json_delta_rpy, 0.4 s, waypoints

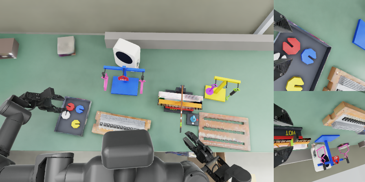R 218 -310 130, 77 56 -31, 40 -4 91, 48. L 404 397 71, 18 -53 -83, -95 -31 0, 60. Camera 0 -30 1278, 38 -1 -92, 1 -100 1

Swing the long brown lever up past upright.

{"right": {"position": {"x": 31.9, "y": 22.8, "z": -12.3}}, "left": {"position": {"x": 0.4, "y": 0.3, "z": 0.5}, "rotation": {"roll": 0.1, "pitch": -0.1, "yaw": -0.1}, "grip": 0.57}}
